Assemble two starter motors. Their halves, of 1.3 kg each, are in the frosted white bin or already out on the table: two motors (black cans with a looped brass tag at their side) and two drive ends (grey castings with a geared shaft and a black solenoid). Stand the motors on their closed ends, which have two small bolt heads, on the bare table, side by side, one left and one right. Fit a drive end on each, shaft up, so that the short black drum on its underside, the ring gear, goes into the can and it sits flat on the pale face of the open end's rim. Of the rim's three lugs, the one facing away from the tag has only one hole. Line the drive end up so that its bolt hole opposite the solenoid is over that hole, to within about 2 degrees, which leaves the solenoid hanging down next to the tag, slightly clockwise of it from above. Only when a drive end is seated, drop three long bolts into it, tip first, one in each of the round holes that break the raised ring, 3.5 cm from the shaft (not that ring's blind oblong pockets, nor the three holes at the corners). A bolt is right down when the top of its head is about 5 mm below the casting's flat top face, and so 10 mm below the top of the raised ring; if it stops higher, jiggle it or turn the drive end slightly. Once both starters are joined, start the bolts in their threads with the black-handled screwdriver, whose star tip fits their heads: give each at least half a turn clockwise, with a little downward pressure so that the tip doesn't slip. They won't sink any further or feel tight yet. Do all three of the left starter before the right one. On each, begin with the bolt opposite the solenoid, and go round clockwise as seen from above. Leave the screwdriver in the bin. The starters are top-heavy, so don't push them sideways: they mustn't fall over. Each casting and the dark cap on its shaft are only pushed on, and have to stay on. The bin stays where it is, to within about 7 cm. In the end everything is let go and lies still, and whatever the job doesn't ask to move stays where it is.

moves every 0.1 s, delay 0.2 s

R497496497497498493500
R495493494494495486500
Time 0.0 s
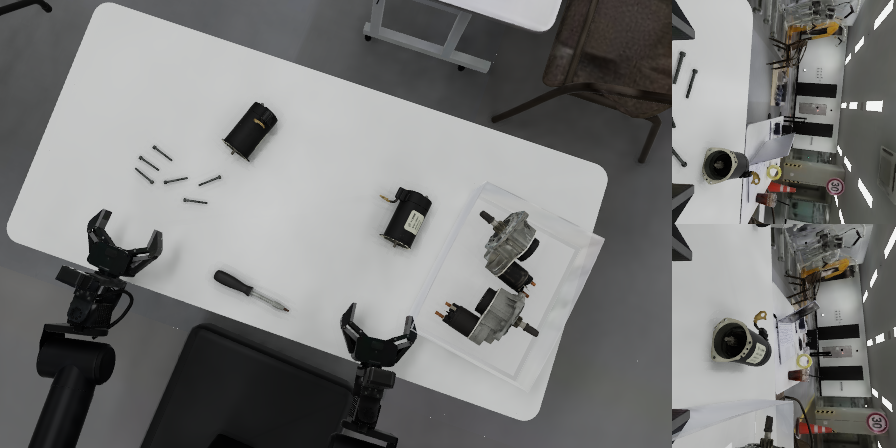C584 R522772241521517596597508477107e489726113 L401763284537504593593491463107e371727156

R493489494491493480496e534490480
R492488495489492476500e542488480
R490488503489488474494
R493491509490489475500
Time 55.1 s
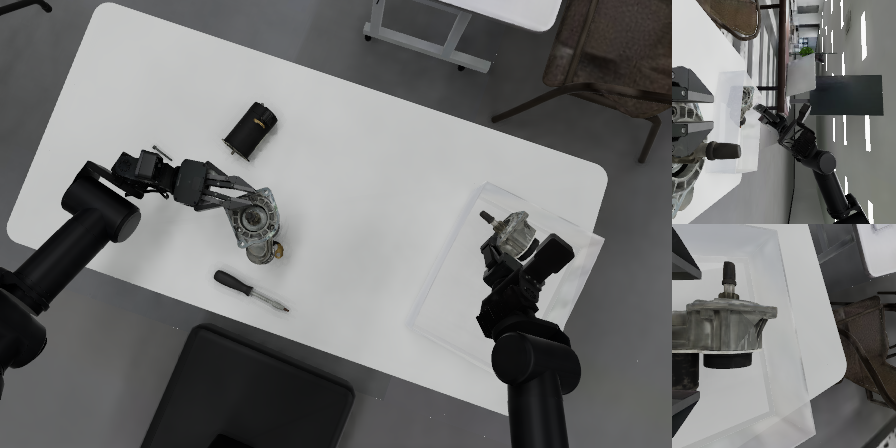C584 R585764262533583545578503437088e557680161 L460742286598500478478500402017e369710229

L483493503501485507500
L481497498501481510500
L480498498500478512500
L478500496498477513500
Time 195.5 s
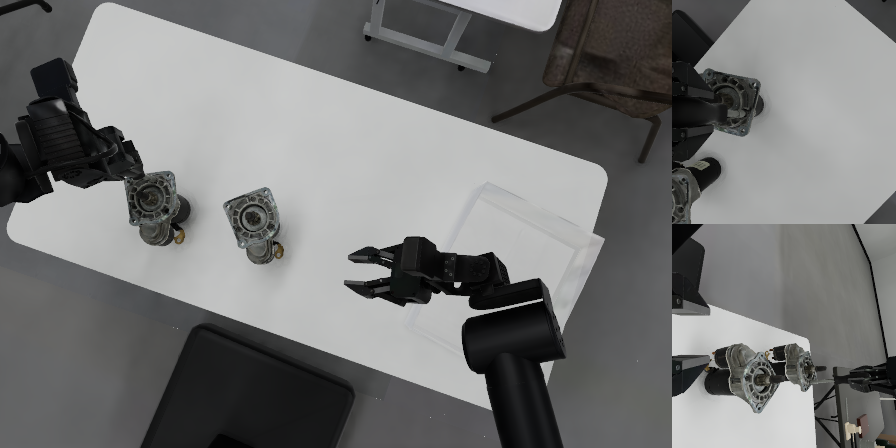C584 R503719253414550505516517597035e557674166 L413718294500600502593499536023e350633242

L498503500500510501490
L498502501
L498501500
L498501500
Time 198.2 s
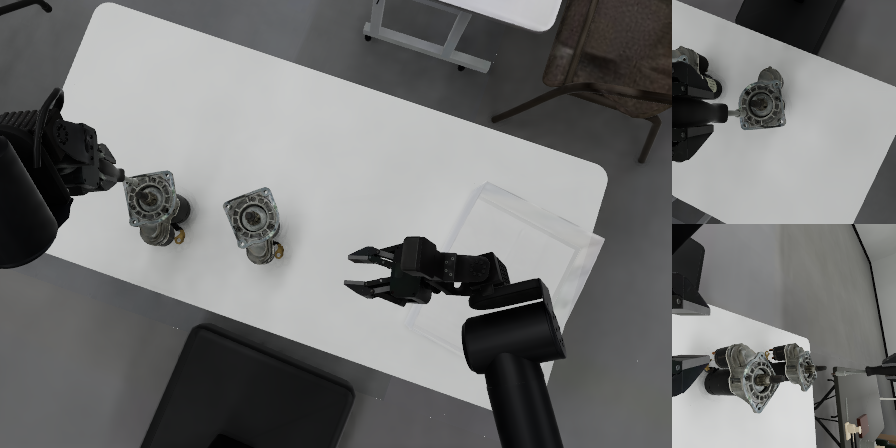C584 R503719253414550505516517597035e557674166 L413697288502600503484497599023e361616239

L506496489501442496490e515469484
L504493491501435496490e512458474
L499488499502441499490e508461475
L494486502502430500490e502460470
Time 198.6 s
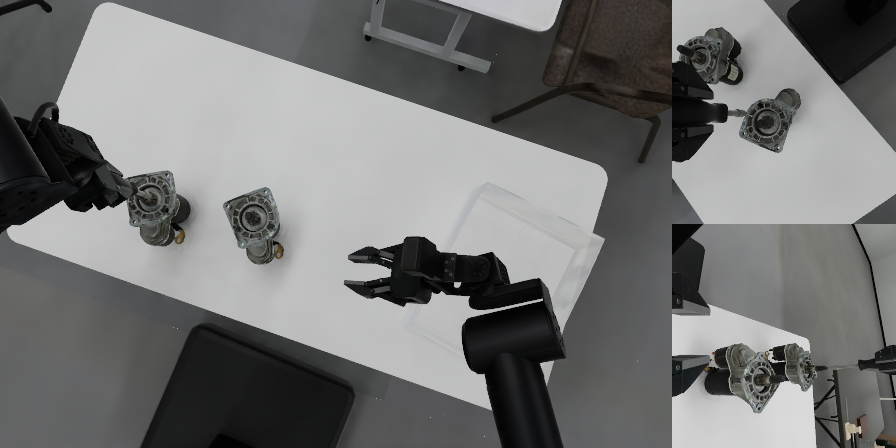C584 R503719253414550505516517597035e557674166 L418700283506600503443501582023e365617240

L492487505499423500490e498465470
L489490504495418501490e493471472
L485492503492417501490e489476474
L483496499490419501490e487481476
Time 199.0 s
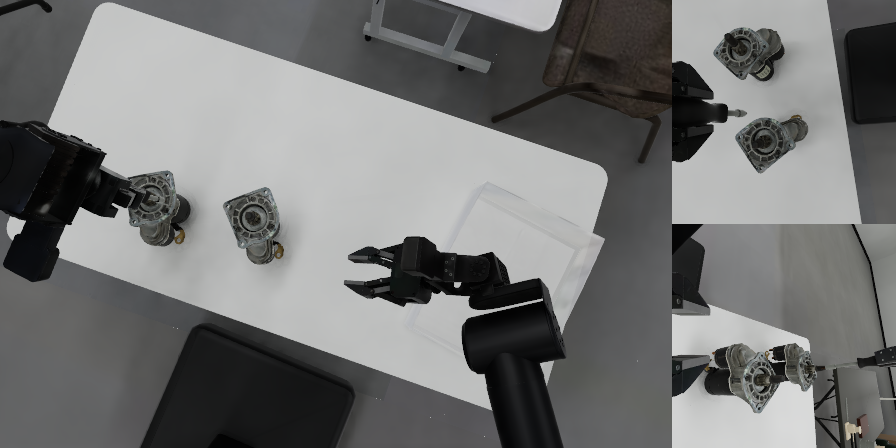C584 R503719253414550505516517597035e557674166 L422698281509599506407506536023e366608234

L485498493492426501490e492482478
L492499489495435502490e501483482
L497503490497441502490
L501507492498444502490
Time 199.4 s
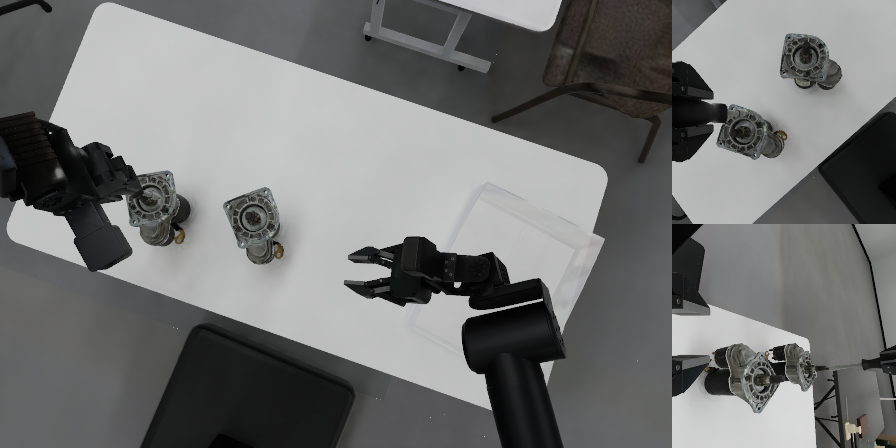C584 R503719253414550505516517597035e557674166 L420697282506600504418507443023e365602227

L502515496499455502490e519502509
L503521499500463501490e515512518
L504525498499471500490
L504525499499478501490
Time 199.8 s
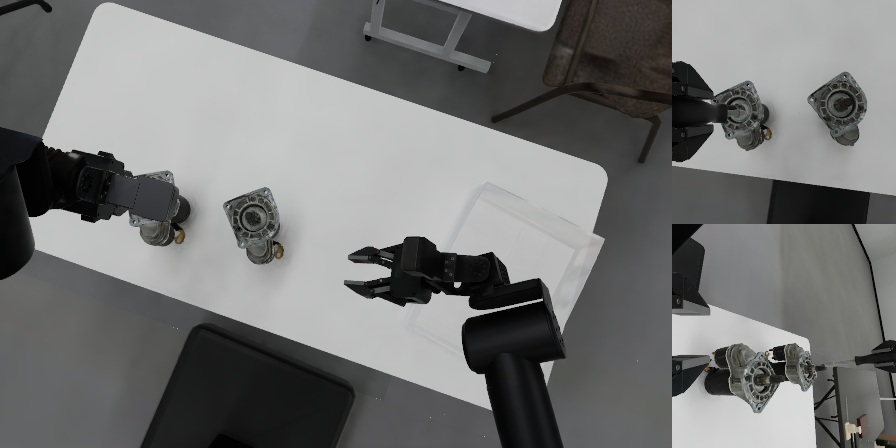C584 R503719253414550505516517597035e557674166 L419702281501600504483505402023e372599227

L503519500499487500490
L502513500499494500490
L502505500
L502501500
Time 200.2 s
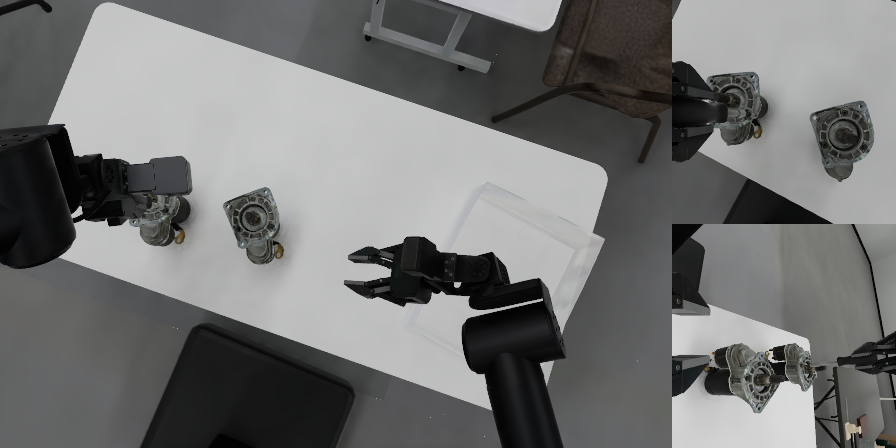C584 R503719253414550505516517597035e557674166 L419711280500600503511503401023e377603232

L502498500
L502498500
L502498500
L502498500
L502499500
hold
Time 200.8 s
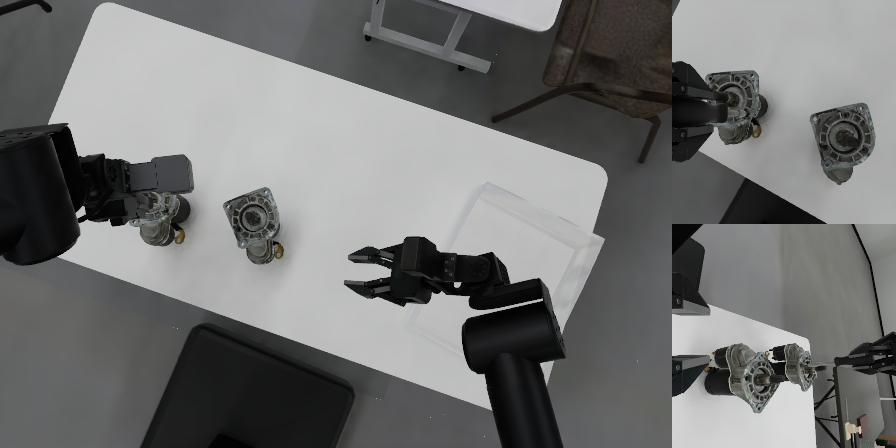C584 R503719253414550505516517597035e557674166 L420712280499600503513503401023e377604233

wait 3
L500503499500500502490
L500509498500500503490
L500513498
L499514498
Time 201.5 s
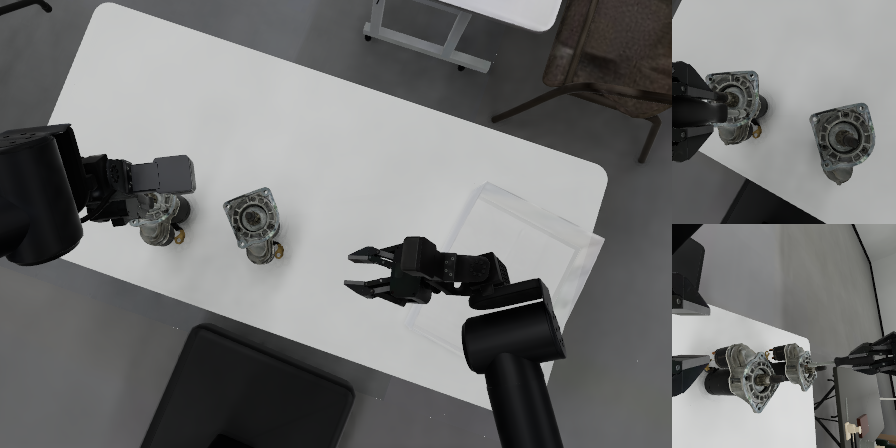C584 R503719253414550505516517597035e557674166 L420713280498600503513504401023e378604234

L500511499
L499508499
L500506500
L501504500
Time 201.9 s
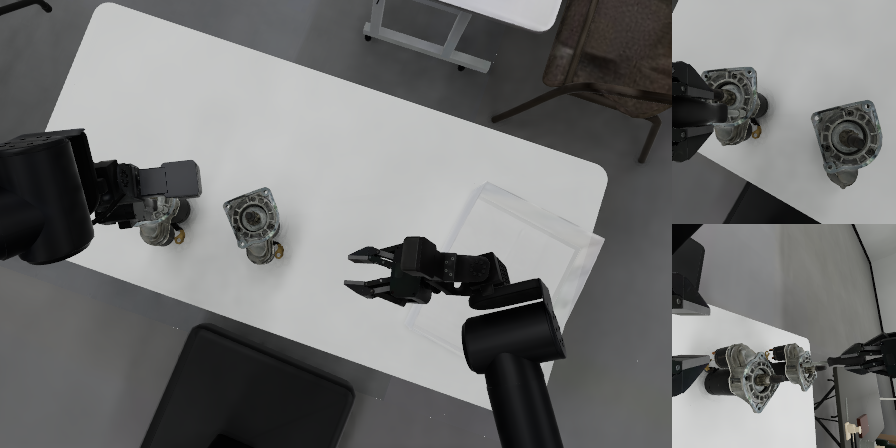C584 R503719253414550505516517597035e557674166 L420716280497600503513504401023e380606235

L500502499
L499501498
L498500498500504500490
L497500499500508500490
L498501499500514500490
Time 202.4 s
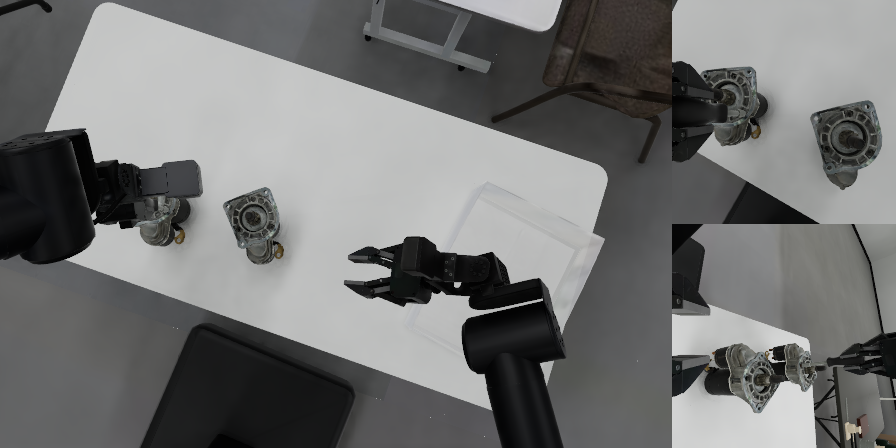C584 R503719253414550505516517597035e557674166 L420717280497600504512504401023e380606235

L498503499500518500490
L499503499499519500490e485504502
L499502499499520500490e484505502
L500502497500520500490
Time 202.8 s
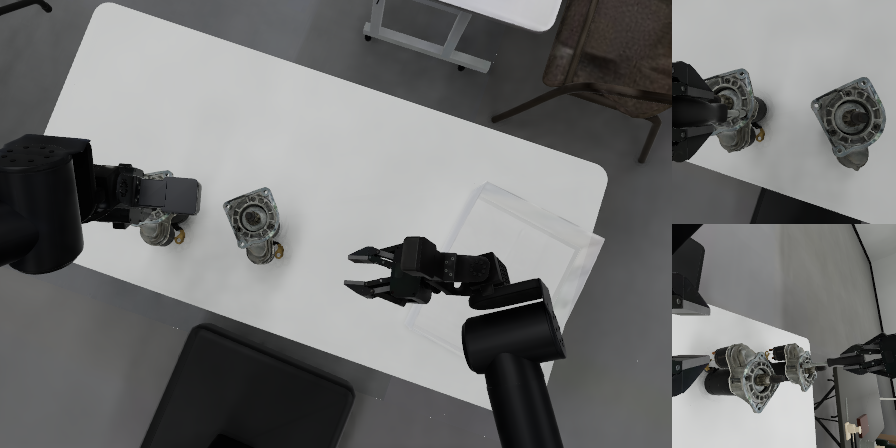C584 R503719253414550505516517597035e557674166 L420717280497600505489505401023e377606235

L500502496500519500490
L498501497500519499490
L497500497500520499490
L497500498499519499490
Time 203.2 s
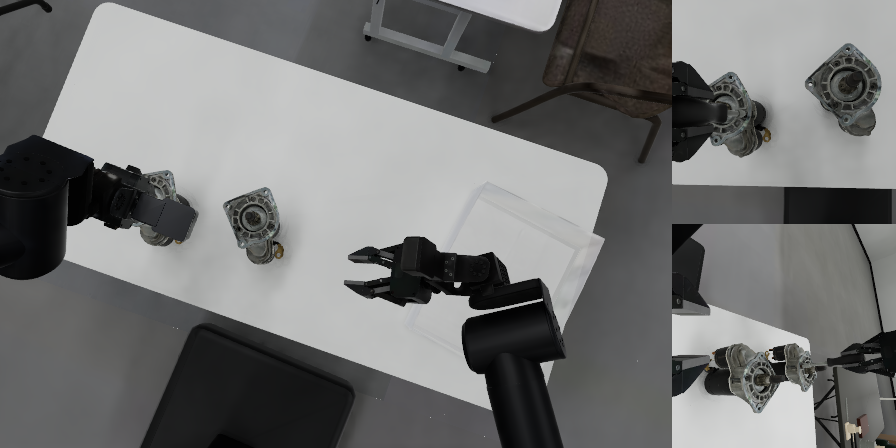C584 R503719253414550505516517597035e557674166 L420717280498600506460505408023e372607235

L497501499499519500490e481509502
L496503500500519500490e480512504
L499506499500519499490
L499505498499519499490
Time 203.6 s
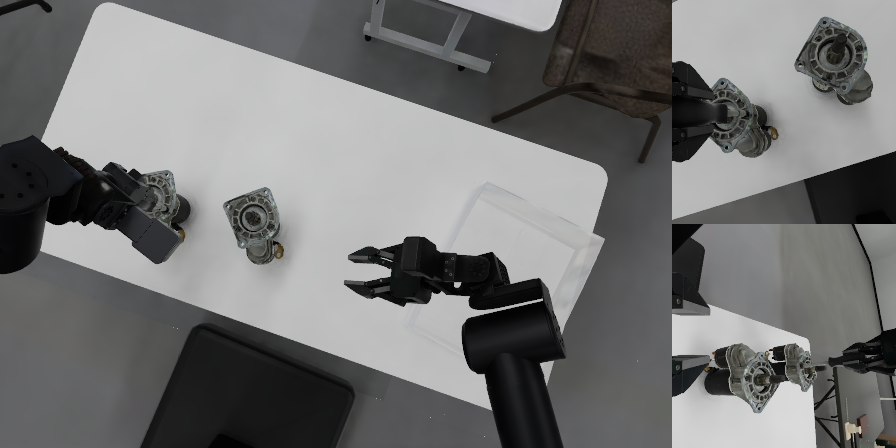C584 R503719253414550505516517597035e557674166 L419716280500600506435505424023e366608234

L498504499499519499490
L497503499499519500490
L498502499500519501490e486514505
L498502499500510500490e488512504
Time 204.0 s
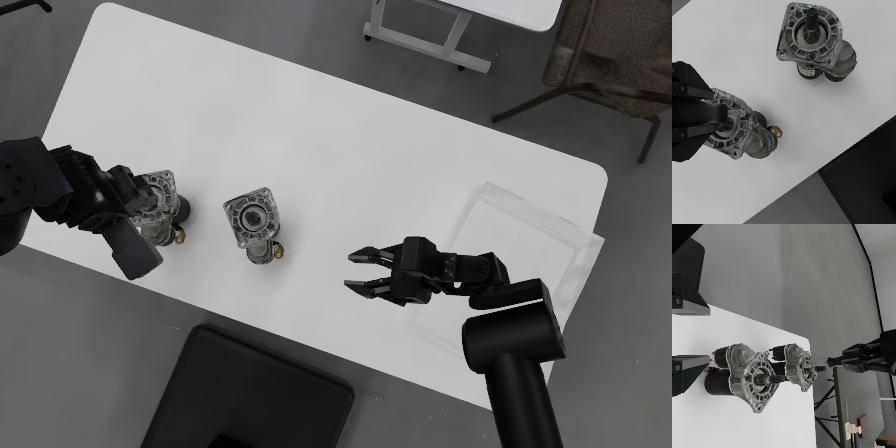C584 R503719253414550505516517597035e557674166 L419717280503600506415506447023e361611235

L500503498
L500503498
L500502498
L500500500
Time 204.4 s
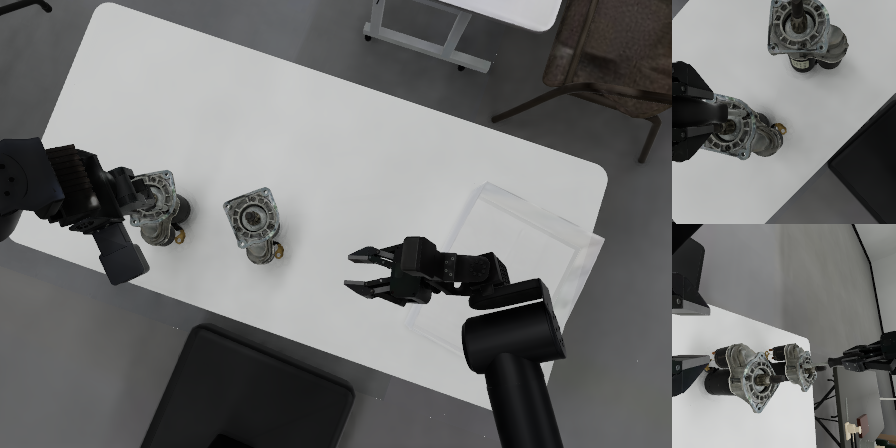C584 R503719253414550505516517597035e557674166 L419717280503600507409506458023e358614236

hold
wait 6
L500500498501500501490
L500499496
L500499496500496501490
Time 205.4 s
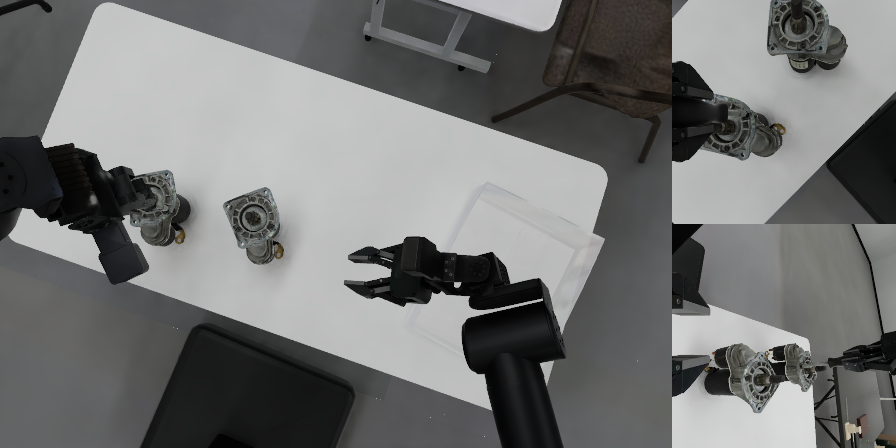C584 R503719253414550505516517597035e557674166 L419717280504600506409506458023e358614236

L499500498499491500490
L498502499500486500490e496504501
L499503499500482501490e497504502
L501502498499482500490
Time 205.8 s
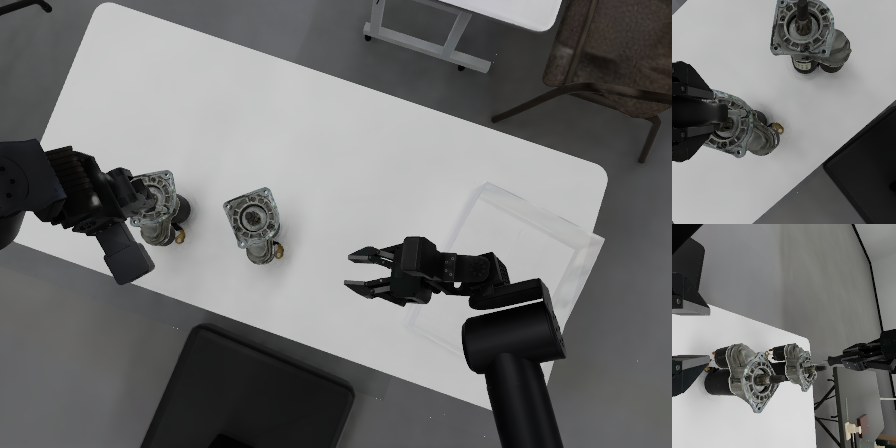C584 R503719253414550505516517597035e557674166 L418717280502600506414505449023e359613236

L501502499499482500490
L502501499500481501490
L503501499500481501490
L503501498500481501490
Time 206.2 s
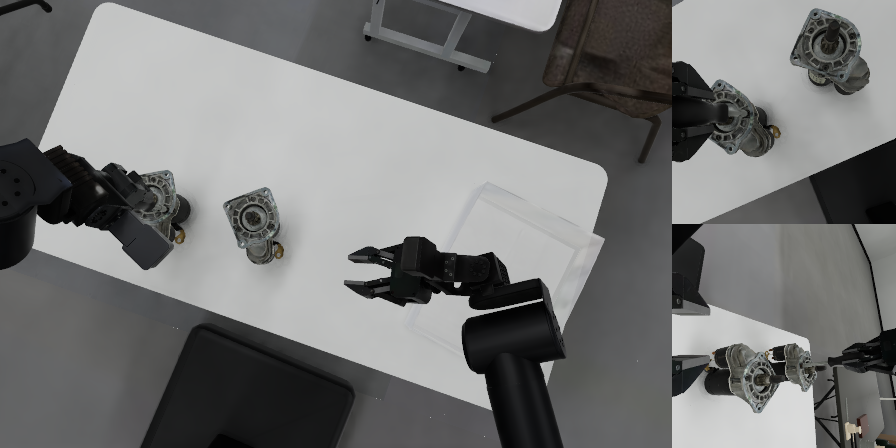C584 R503719253414550505516517597035e557674166 L418717280501600506430505429023e358614236

L503501498500481501490
L502500498500482500490
L502502499500482500490
L501503499500481500490
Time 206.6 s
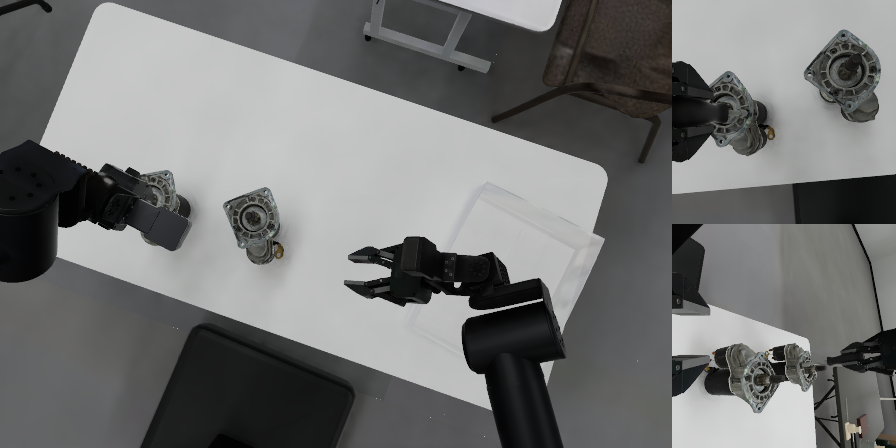C584 R503719253414550505516517597035e557674166 L419717280498600506457504410023e363614238

L501503500500481501490e506509508
L501502500500481501490e506510508
L502502499499481500490
L502501500499481500490
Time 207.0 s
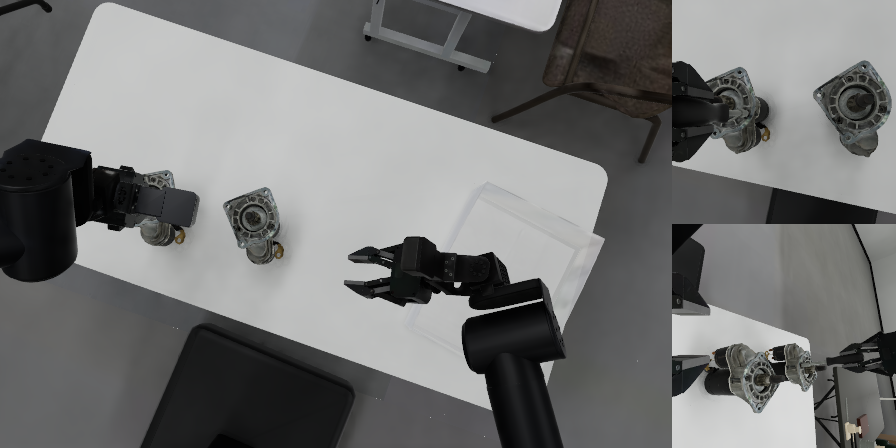C584 R503719253414550505516517597035e557674166 L419718280496600505485505401023e366615240

L502501500500481500490
L501501500500489500490
hold
L500500499
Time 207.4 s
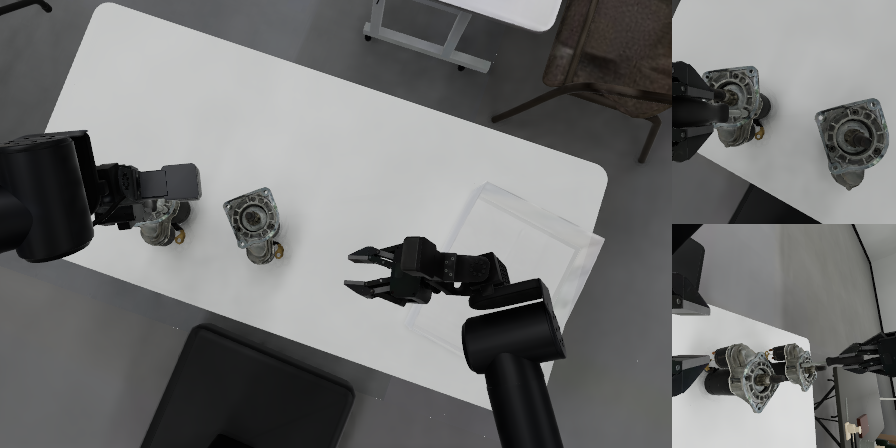C584 R503719253414550505516517597035e557674166 L419718280496600504513504401023e369618242

hold
L500500500
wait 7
L500500500500504500490
L499501499499509499490
L499501499500515499490
L499501499500518499490
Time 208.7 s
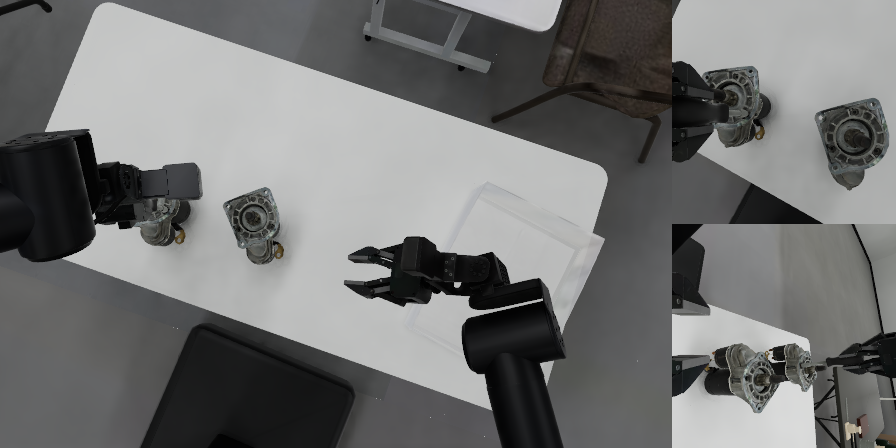C584 R503719253414550505516517597035e557674166 L419718280496600504509504400023e369618242

L499500498500519500490
L498500498500518500490
L498500499500518500490
L498500499500518500490
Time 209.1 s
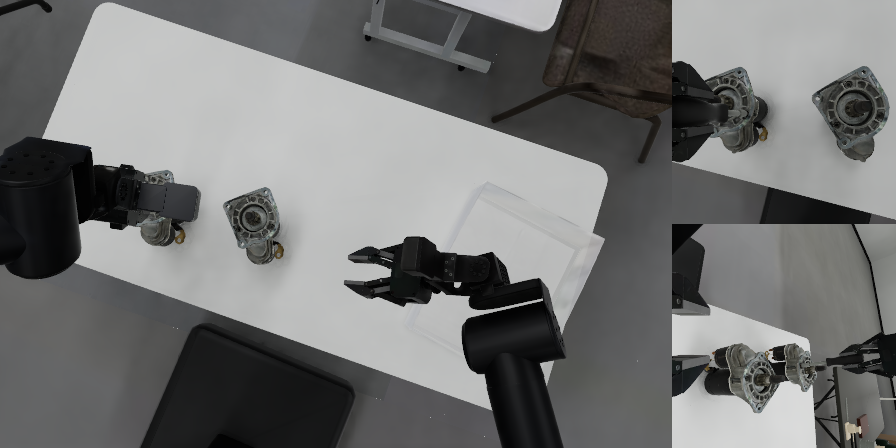C584 R503719253414550505516517597035e557674166 L419718280497600505482504402023e365617241

L498500499500518500490e485503496
L497501499500519499490e484505497
L498503499499519499490
L498502499500518500490
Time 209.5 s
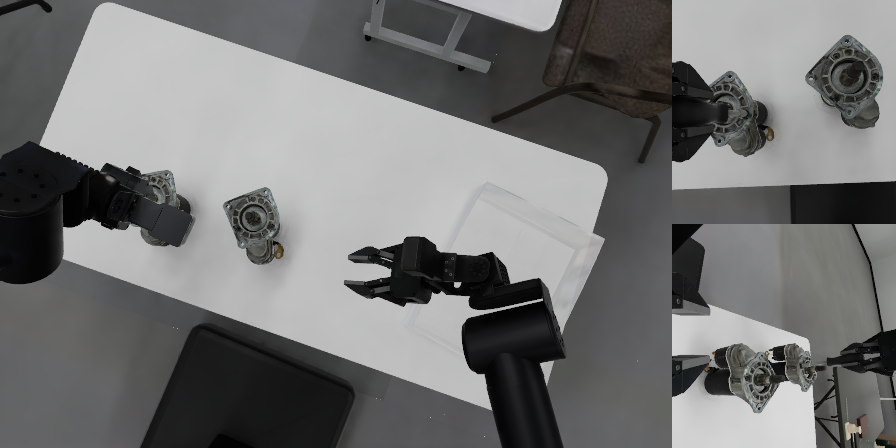C584 R503719253414550505516517597035e557674166 L419717280498600506455504411023e361617239

L497502499500518499490
L497501499500518499490
L497500499500518499490
L497499500500518500490
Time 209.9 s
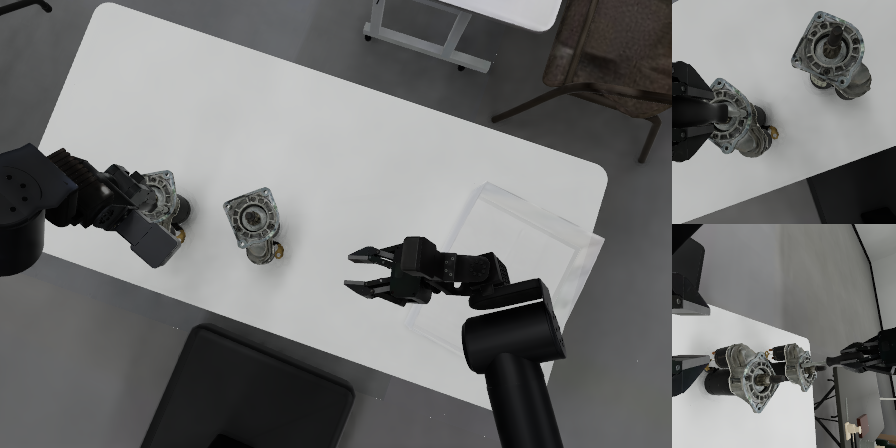C584 R503719253414550505516517597035e557674166 L419718280501600506431505427023e356618238

L498499500499518500490
L498500501499518500490e491509501
L498501501500518500490e492510502
L499503500501518500490
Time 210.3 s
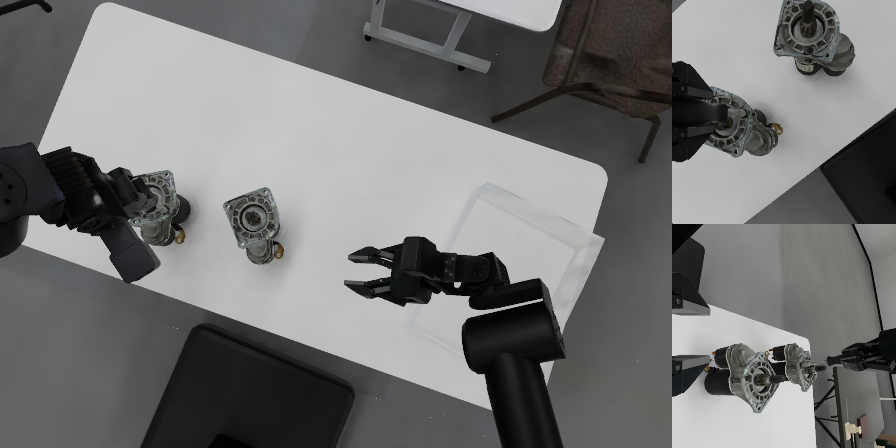C584 R503719253414550505516517597035e557674166 L418717279502600506414505450023e354619237

L500503499501518500490
L500503499501518501490
L500502498501518501490
L500500498502519501490
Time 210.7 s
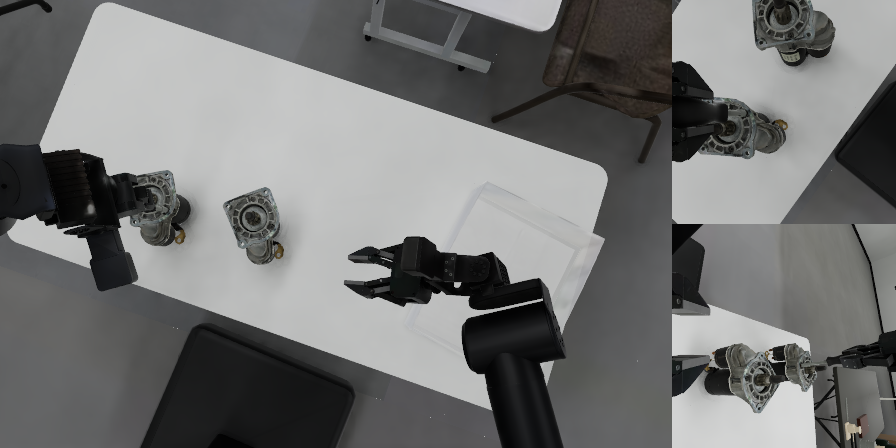C584 R503719253414550505516517597035e557674166 L418718279503600507403505476023e352621238

L499499497502519501490
L499499497502518501490
L500500498502518501490
L500501498502519501490e499506503
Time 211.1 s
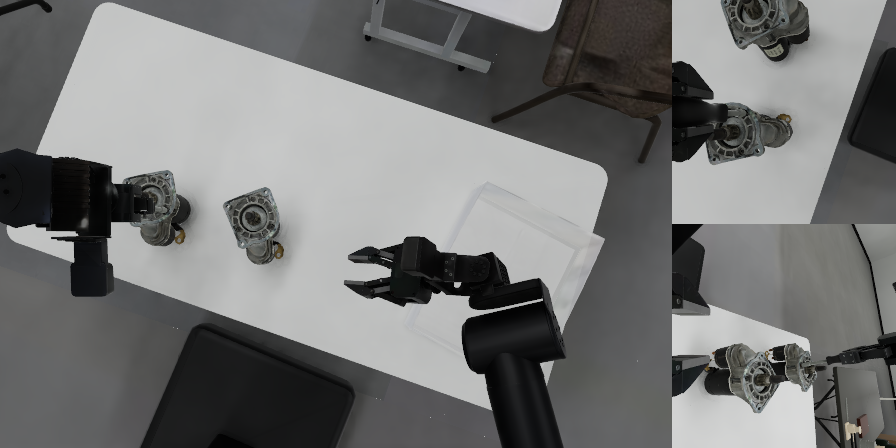C584 R503719253414550505516517597035e557674166 L418718278504600509400503504023e353622239

L500501499501519501490e500507504
L500503499500518500490
L500503500500518501490
L500502500500519501490
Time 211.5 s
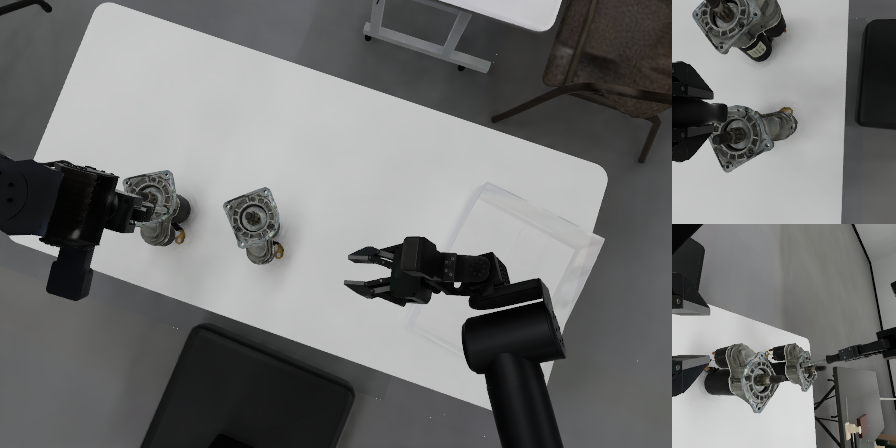C584 R503719253414550505516517597035e557674166 L418718278505599511405501533023e354623240

L500501500500519502490
L500501499499518502490
L500501499499519502490
L500500499499519501490
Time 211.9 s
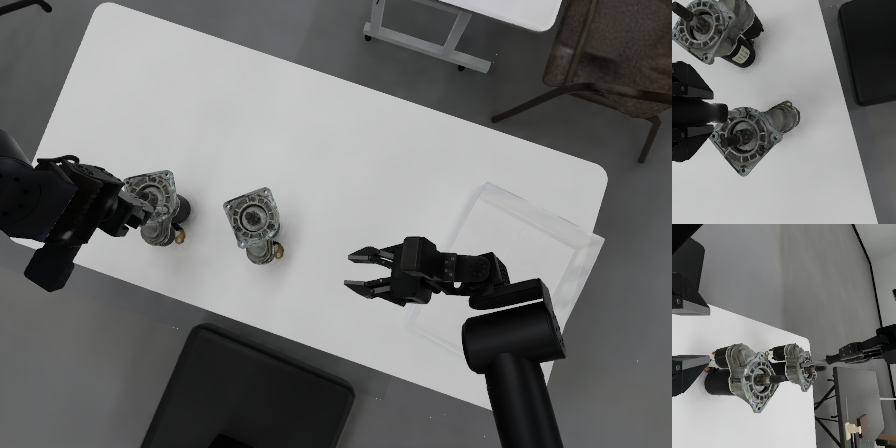C584 R503719253414550505516517597035e557674166 L418718278506599510418499558023e357623241

L501500499499518501490e502509505
L501500499499518501490
L501501500499519501490
L501501500499519501490
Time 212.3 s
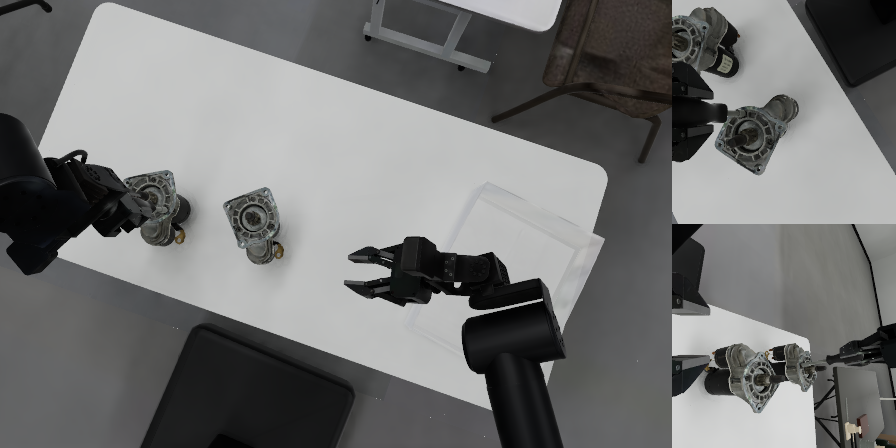C584 R503719253414550505516517597035e557674166 L418718278506600508438497578023e359625243

L501501499499519501490
L501501499499519501490
L501501498499519501490
L500500498499518501490
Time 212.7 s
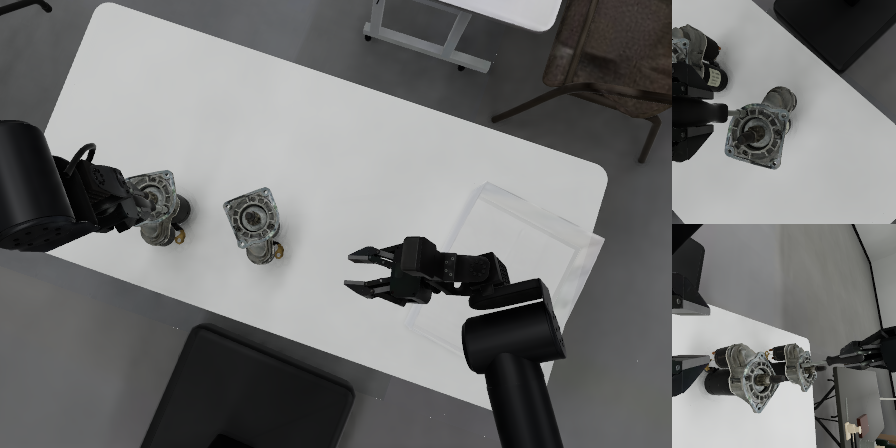C584 R503719253414550505516517597035e557674166 L418718279506600506463497593023e360628245

L500500498499518501490
L500500498499519501490
L499501498499519501490
L499501498499519501490
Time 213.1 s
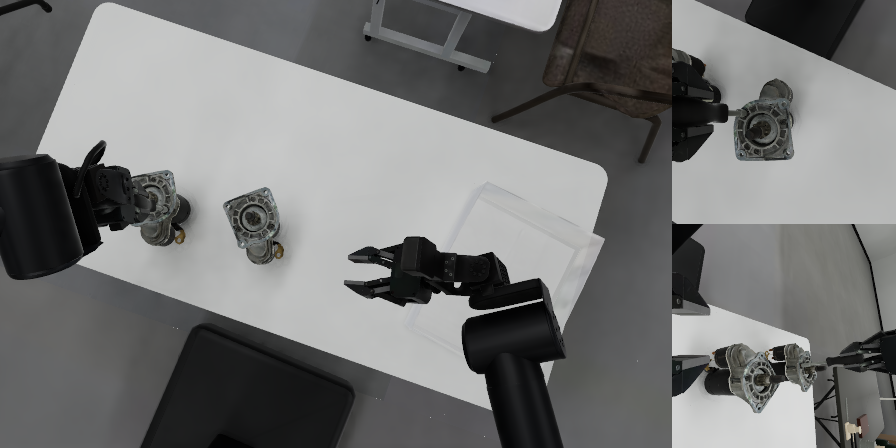C584 R503719253414550505516517597035e557674166 L418718279506600504491497599023e359628244

L498501498499519501490
L497501498499518502490
L497501499499518502490
L497501499499518501490
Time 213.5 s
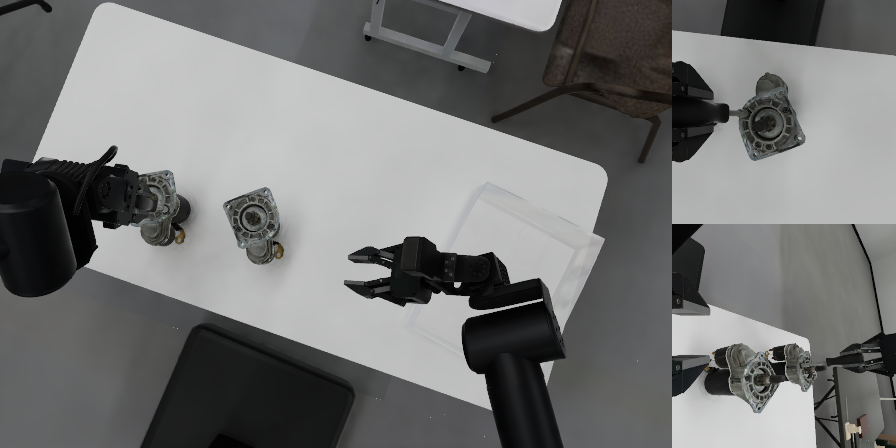C584 R503719253414550505516517597035e557674166 L419718280505600502520497598023e357626242

L496502499499518501490
L496502499499518501490
L497502499500518501490
L496502499500518501490
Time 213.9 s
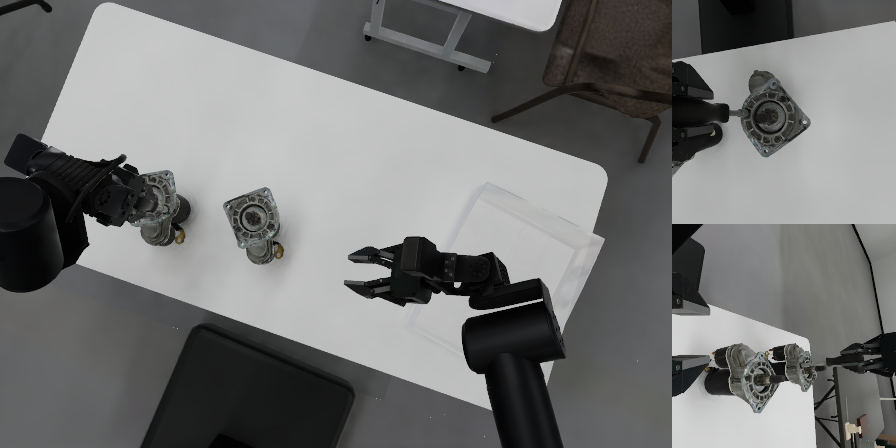C584 R503719253414550505516517597035e557674166 L419718280504600500547498588023e355625241

L496501499500518501490
L496501500499518501490
L496501500499518501490
L496501500500518501490e492508500
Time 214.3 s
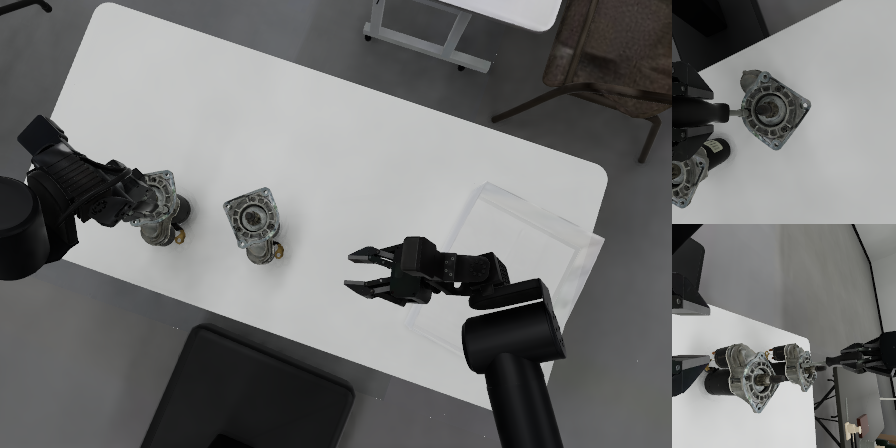C584 R503719253414550505516517597035e557674166 L419718279503600500570498571023e352625240

L496501500500517501490e493508500
L497502501499517501490
L498502501499518501490
L497502501500518501490
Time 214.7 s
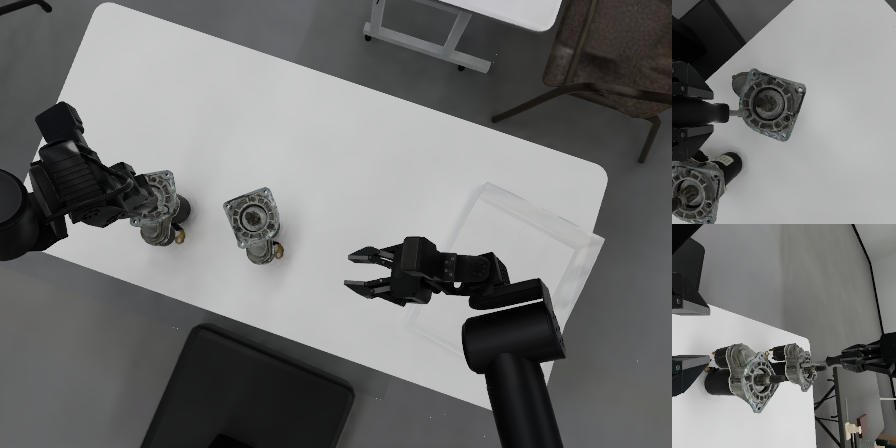C584 R503719253414550505516517597035e557674166 L419718279502600500587498548023e350627239

L497502501500518501490
L498502501500518501490
L498502501500510501490e506496501
L498501501e504495500
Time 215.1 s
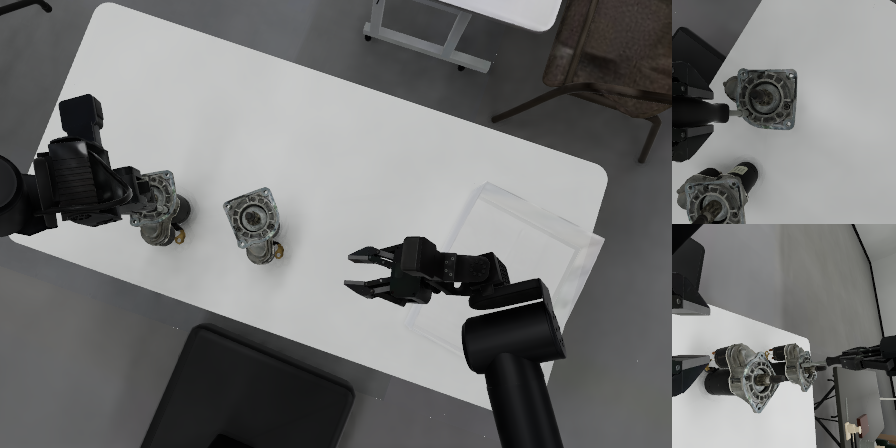C584 R503719253414550505516517597035e557674166 L419718279501600499598499522023e350627240

L497500501
L498500500
L500500500
hold
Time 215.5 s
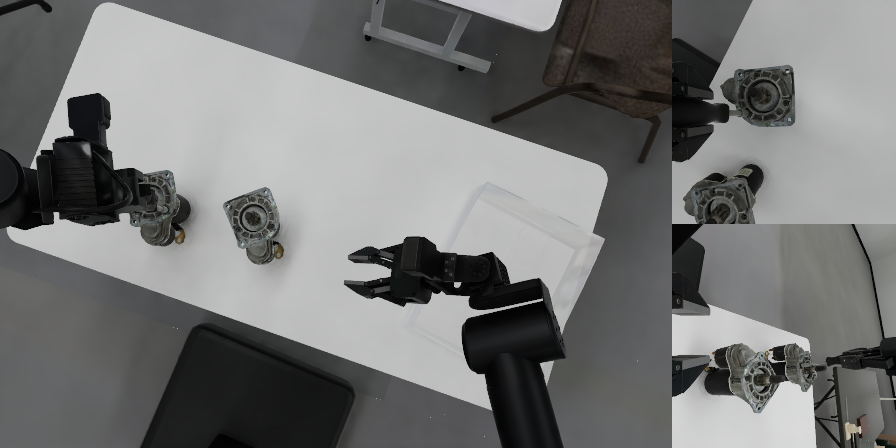C584 R503719253414550505516517597035e557674166 L419718280501600499599499516023e352627240

hold
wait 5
L500492500
L500483500
L500471501500493499490
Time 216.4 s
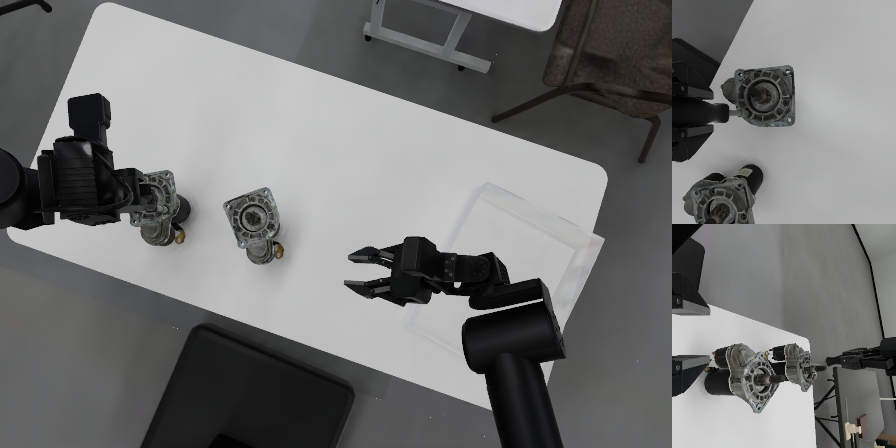C584 R503719253414550505516517597035e557674166 L419717279500600499599500517023e352626240

L501464502500486499490
L501462503501477499490
L501462502502470498490
L499471500502460498490
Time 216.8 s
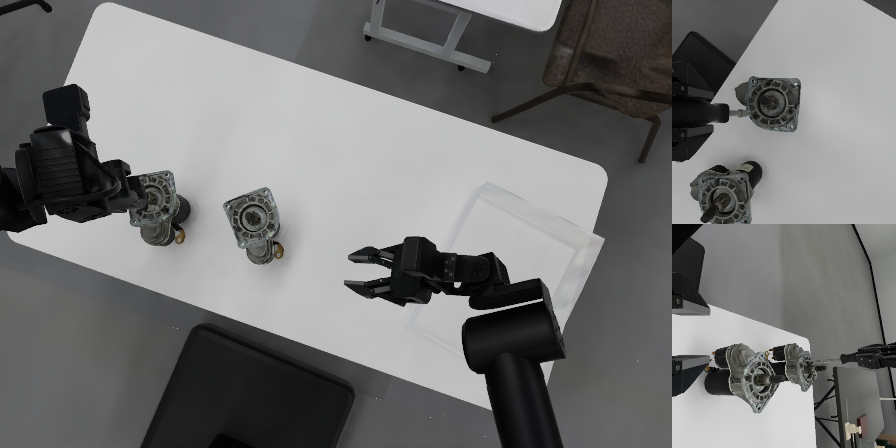C584 R503719253414550505516517597035e557674166 L418707279500600497594501533023e350622237

L498480500501453499490
L497489500501452499490
L497494501502452499490
L495497499501452499490
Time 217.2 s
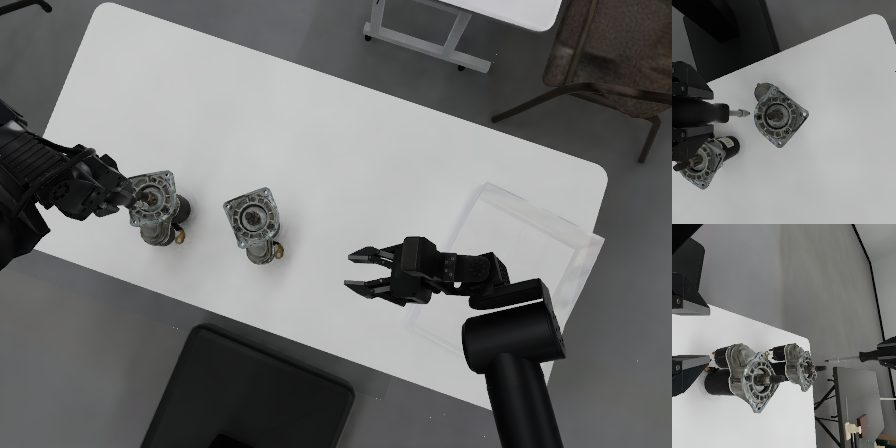C584 R503719253414550505516517597035e557674166 L417698279504600498556499583023e351616234

L495498499502452499490
L494498500502452498490
L494497500501451497490
L491498501501446496490
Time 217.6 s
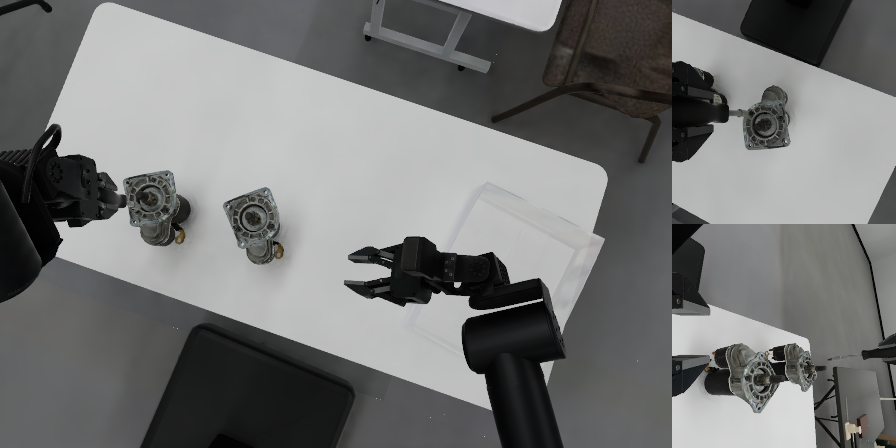C584 R503719253414550505516517597035e557674166 L414697278505600504486497599023e356615236

L487497502501439496490e503471479
L483494506502430497490e499466472
L478492510501423498490e492468468
L473491514498418500490e488475470
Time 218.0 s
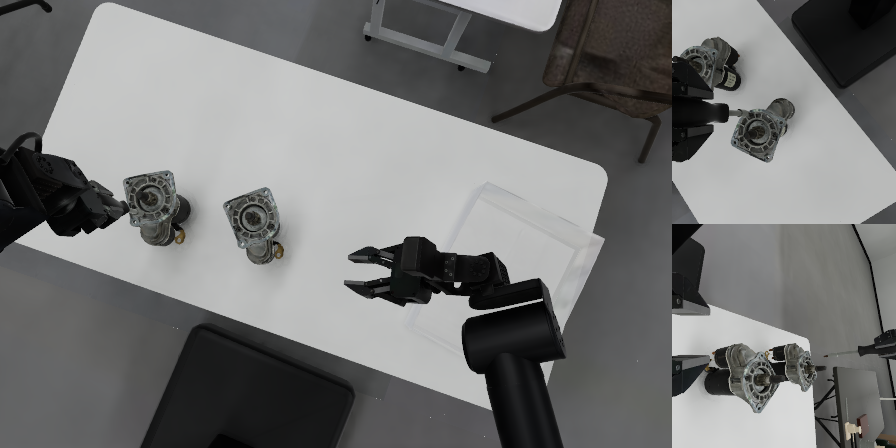C584 R503719253414550505516517597035e557674166 L414699276509599505439501579023e358613235

L470493514494416501490e484482474
L469496512492418500490e481489477
L470499507491424500490e481493480
L478500501494436500490
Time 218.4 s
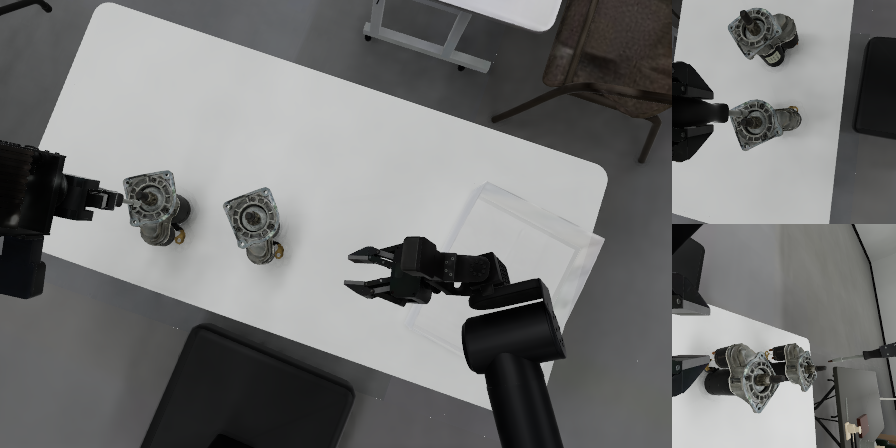C584 R503719253414550505516517597035e557674166 L411697280507599510400506508023e355606228

L489500498498446500490
L495503498500451502490e502497498
L498508500500451502490e504505509
L504517496499454499490
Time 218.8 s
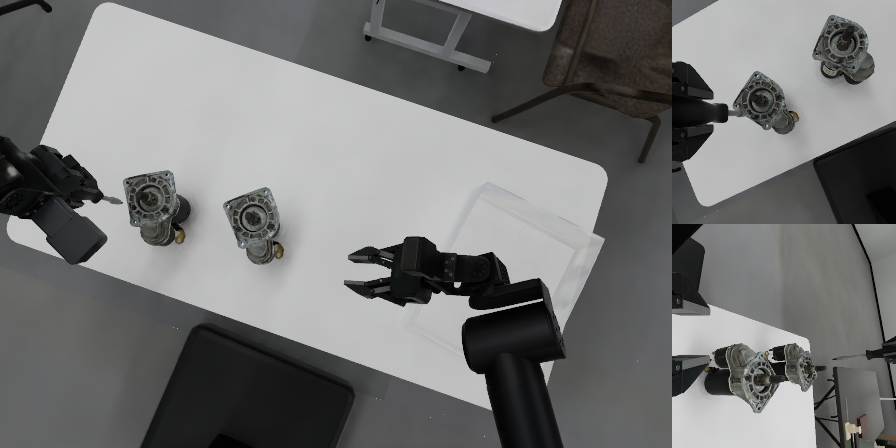C584 R503719253414550505516517597035e557674166 L404697282501600506435505424023e354602222

L504524498499461500490
L503526499499471501490
L502526501500477501490
L502520501500486501490e505515517
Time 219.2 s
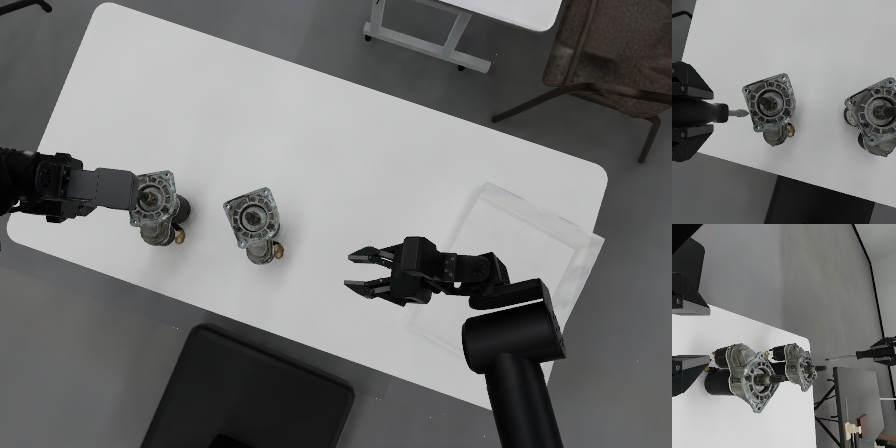C584 R503719253414550505516517597035e557674166 L404704281498600504494504400023e358604227

L501514501499494501490e500513512
L503507500
L501502500
L501499501
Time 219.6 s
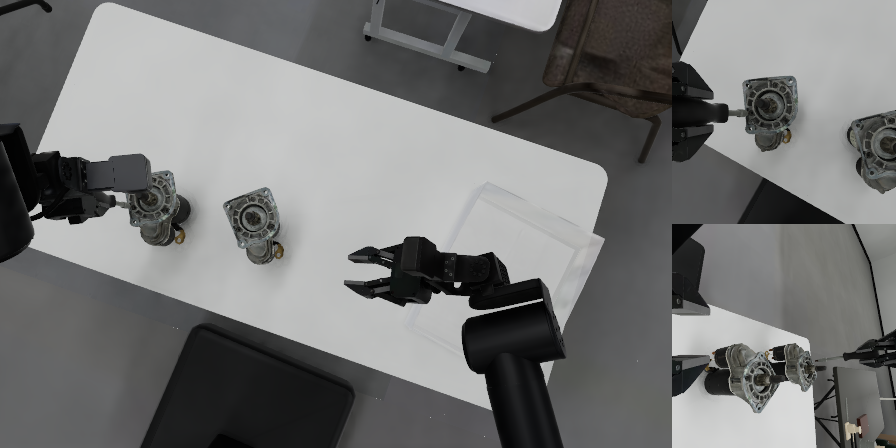C584 R503719253414550505516517597035e557674166 L404712281496600503512503401023e361609233

L501499501
L501499501
L501499501
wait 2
L501503501501500501490
L502507501501499502490
L502510499
L501511499
